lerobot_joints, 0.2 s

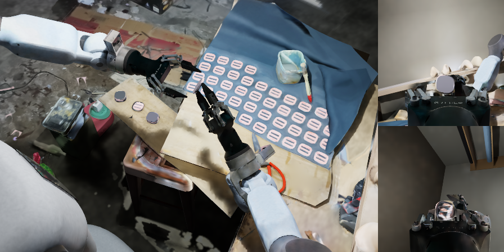R joints 21 46 -93 84 155 -29 -72, 515 -18 295, 23 86 46, 3 47 -88, 43. L joints 150 33 -96 -95 -81 -33 34, 513 9 299, 23 -97 7, -96 -24 -16, 80. Camera 74 -363 963, 42 37 -83, 66 -75 0
{"right_j1.pos": 21.4, "right_j2.pos": 45.6, "right_j3.pos": -93.1, "right_j4.pos": 83.5, "right_j5.pos": 155.4, "right_j6.pos": -28.8, "right_j7.pos": -71.6, "right_grip.pos": 42, "left_j1.pos": 149.6, "left_j2.pos": 33.5, "left_j3.pos": -96.3, "left_j4.pos": -94.9, "left_j5.pos": -80.9, "left_j6.pos": -33.2, "left_j7.pos": 34.1, "left_grip.pos": 78}

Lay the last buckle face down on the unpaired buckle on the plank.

{"right_j1.pos": 19.8, "right_j2.pos": 44.9, "right_j3.pos": -90.6, "right_j4.pos": 83.3, "right_j5.pos": 154.3, "right_j6.pos": -29.4, "right_j7.pos": -70.4, "right_grip.pos": 26, "left_j1.pos": 149.6, "left_j2.pos": 34.4, "left_j3.pos": -96.4, "left_j4.pos": -94.9, "left_j5.pos": -80.6, "left_j6.pos": -33.0, "left_j7.pos": 33.2, "left_grip.pos": 78}
